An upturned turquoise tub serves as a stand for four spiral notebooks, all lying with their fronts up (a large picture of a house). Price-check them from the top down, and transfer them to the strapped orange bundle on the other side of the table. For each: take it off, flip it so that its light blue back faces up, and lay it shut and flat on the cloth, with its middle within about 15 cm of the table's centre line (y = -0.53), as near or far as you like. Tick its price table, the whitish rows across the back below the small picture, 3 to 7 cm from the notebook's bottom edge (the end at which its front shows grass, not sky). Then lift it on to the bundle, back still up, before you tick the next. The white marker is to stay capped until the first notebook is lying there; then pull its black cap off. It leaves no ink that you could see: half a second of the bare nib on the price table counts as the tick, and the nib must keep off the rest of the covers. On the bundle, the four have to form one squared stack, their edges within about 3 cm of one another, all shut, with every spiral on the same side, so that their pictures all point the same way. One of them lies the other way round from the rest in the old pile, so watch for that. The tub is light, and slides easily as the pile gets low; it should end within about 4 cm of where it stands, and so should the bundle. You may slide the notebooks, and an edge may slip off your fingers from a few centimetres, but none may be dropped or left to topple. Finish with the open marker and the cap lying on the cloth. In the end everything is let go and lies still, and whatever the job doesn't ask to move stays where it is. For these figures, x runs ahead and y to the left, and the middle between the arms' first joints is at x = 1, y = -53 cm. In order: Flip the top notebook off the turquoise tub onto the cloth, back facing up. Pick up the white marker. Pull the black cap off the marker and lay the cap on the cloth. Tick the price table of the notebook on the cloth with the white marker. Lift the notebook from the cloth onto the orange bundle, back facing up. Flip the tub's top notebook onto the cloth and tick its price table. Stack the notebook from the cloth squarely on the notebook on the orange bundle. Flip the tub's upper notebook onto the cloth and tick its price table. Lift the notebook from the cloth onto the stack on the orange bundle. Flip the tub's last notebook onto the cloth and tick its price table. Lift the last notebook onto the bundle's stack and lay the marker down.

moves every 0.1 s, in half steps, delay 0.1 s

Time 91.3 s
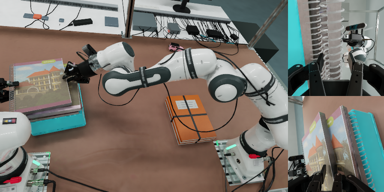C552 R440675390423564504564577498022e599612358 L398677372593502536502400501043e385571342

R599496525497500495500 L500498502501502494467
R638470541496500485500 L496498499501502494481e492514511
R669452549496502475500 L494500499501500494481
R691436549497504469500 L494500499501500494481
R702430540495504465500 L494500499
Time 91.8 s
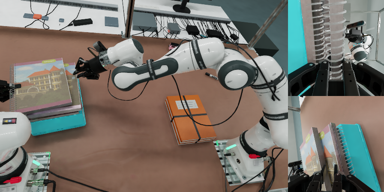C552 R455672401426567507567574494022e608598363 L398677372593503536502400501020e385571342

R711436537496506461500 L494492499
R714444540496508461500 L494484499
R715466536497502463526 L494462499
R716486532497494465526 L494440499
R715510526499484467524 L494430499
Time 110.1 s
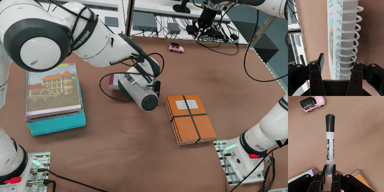C552 R610649472496600493591501459016e658561368 L527697409493563577504577437051e452570332

R396538373508416499490 L495568469506506501500
R400532368508414499490 L497548481506506501500
R407530367508412499490 L498532488506504501500
R412530370508414501490 L501518490506504501500
R412532374508414501490 L503510490506506499500
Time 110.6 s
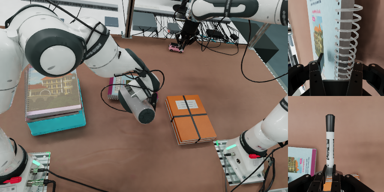C552 R586658453499600495599501513016e653559362 L526711403492564577503577436051e458576335

R415534380508416501490 L505500479506506499500
R414532384508416499490 L507496467506506499500
R417528395506418499490 L507490455506506499500
R417524403504420499490 L505486442506506499500
R416524415502420500490 L502482436504506501500
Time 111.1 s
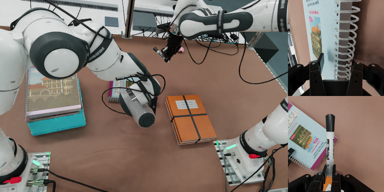C552 R565665432500600499577500563016e650559357 L527713401493563577503578437051e460578334

R413528422500420500490 L496478431504506501500
R408534428500420500490 L483456439506504501500
R403534431500418500490 L471434449508500501500
R397532434500418500490 L451398464514498500500
R393530433498418498490 L435368476520496501500
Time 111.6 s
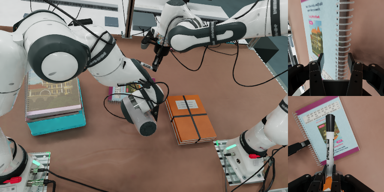C552 R546670415499600500529500596016e643561358 L529710393494560579503580440050e459575330

R400528441498426498490 L418356478522496501500
R407526446498434498490 L409356476522496501500
R437520464498456498490 L405362474522496501500
R464512481498474498490 L403368473522496503500
R487504494499486496490 L405384474524498504500
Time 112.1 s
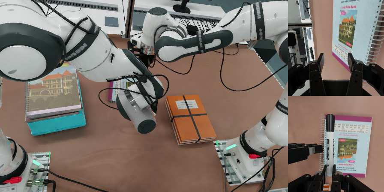C552 R530674405498600500491500600016e636566361 L520685396490548587506588452051e450564320

R498500500499492496490 L409398474525500506500
R502498498499496496490 L417424473523500506500
R505498497 L429442475519502505500
R505500497 L445466476514504504500
R503500496 L459480478510504503500
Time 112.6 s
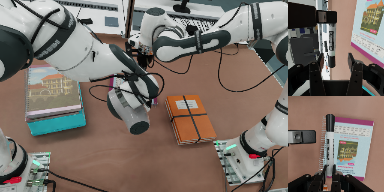C552 R529674405499600500489500599016e635567361 L510671396487537592506593464051e442558312

L469488479506506503500
L475490480506506503500
L477492480504506503500
L477492480504506503500
L478492483504506503500
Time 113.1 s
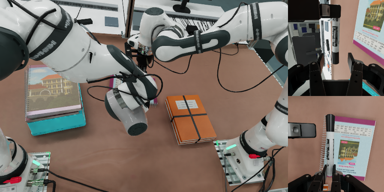C552 R529674404500600499488501599016e634567361 L509671395487536592506593465051e441557311

L482494487504506503500
L485496494
L492500499
L498504502
L503506505
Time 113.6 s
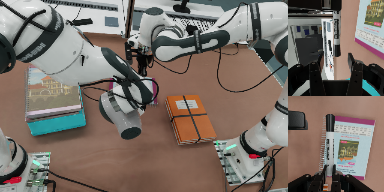C552 R529674405500600500488500599016e634567361 L506669392489533594504594467050e438555308

L505506505
L505506505
L505506505
L506506503
L508506501
L508506501
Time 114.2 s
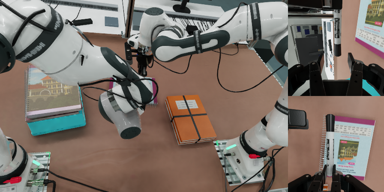C552 R529674405500600500488500599016e634567361 L506669393489533594504594467050e438555308

L508506501
L506506503
L506506503
L504506503
L504506503
L502506500
L502504500
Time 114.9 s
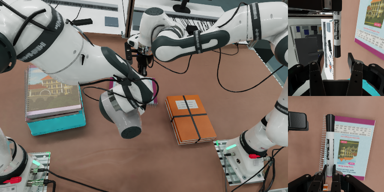C552 R529674405500600500488500599016e634567361 L507669393489534593504594466050e439556309

hold
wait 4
L497498504
L497500506
L493506519
L491510533
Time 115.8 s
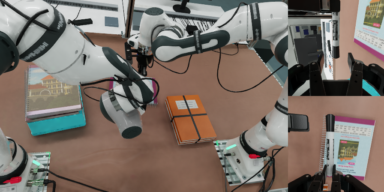C552 R529674405500600500488500599016e634567361 L507670393489534593504594466050e439556310

L489518545
L490524553
L492526551
L493524545
L498518528
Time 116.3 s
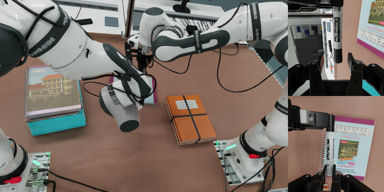C552 R529674405500600500488500599016e634567361 L504672402489533594502594467050e440557313

L502512514
L505506505
L506502501
L504502499499500496460
L504502499499500496460
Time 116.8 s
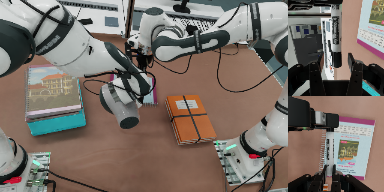C552 R529674405500600500488500599016e634567361 L504674404488534593503594466050e441558315

L502502500500500498460
L500500500500500498469
L500500500500500500482
L500500500500500500482
L500500500500500500482
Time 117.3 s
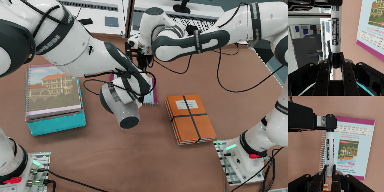C552 R529674405500600500488500599016e634567361 L504674404489534593504594466018e441558315

hold
hold
hold
hold
R500500498500500500516
R500500498500500500516
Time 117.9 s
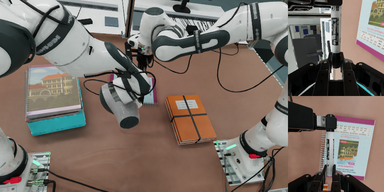C552 R529674405500600500488500599016e634567361 L504674404489534593504594466018e441558315

R500500498500500500516
R502500498500500500508
hold
R504504501
R504504501
R504504501
R502504500
R502502502
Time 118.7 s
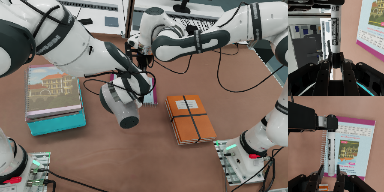C552 R529674404500600499488501599031e634567361 L504674404489534593504594466018e441558315

hold
R500502502
R500504502
R498514502
R495524503
R491530503
R487534504
R485530504
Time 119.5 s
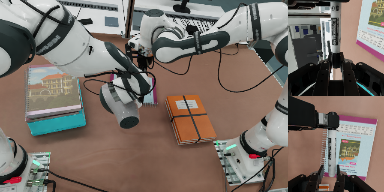C552 R530676404501600499488501599031e634567361 L504674404489534593504594466018e441558315

R485526506
R485520508
R485516508
R485514508502500500468
R485514508502500500468
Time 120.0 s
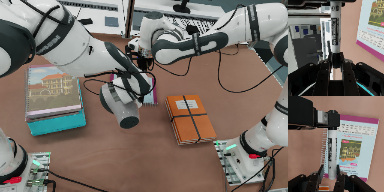C552 R530678404500600499488501599030e634568362 L504674404489534593504594466018e441558315

R487512506502500500470
R487510504502500500483
R487506504502500500483 L498496502
R487504506502500500483 L500494502
R489502504 L500492502
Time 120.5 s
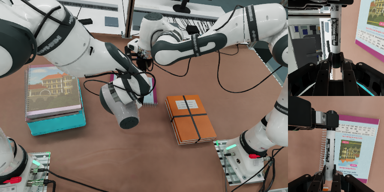C552 R530679404500600499488501599017e633568362 L504675404489535593503594465018e442558315

R490502502 L502492500
R492502501 L504492499
R494500499 L505492497
R496500499 L505492497
R498500498 L503492496
R508500499 L493492495
R518500501 L482492495
R530500502 L471492494
R542500504 L459492492
R548500503 L453492491
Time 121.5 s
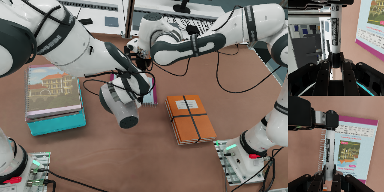C552 R529679405500600500487500599016e633569362 L503675404488535593504594465018e441558315

R556500504 L449492490
R560498505 L453492493
R562496505 L454492495
R564496505 L454492497
R564496505499502496490 L454492497
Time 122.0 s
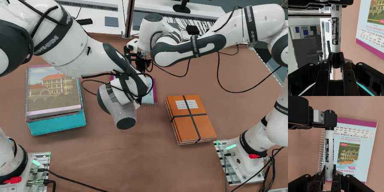C552 R528680405498600500487499599016e633568362 L503675404490534593503594466018e440558315

R564498505499502496490 L454494497
R564498505499502494490 L454494497
R564498505499502494490 L454494497
R564498505499502494490 L454494497
R564498505499502494490 L454494497
R564498505499502494490 L454494497
R566498506499502494490 L452494497
R566498506499502494490 L450494497
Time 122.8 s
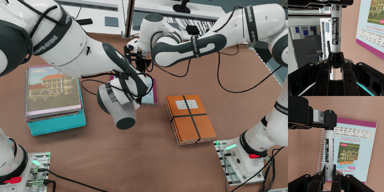C552 R528679405497600501487499599016e633568362 L502674403490534593503594466018e440557314

R578498506499502494490 L444496496
R588500507497504493490 L438498495
R594498508497502493490 L436496495
R588492505 L446496494
R573484499 L456500494
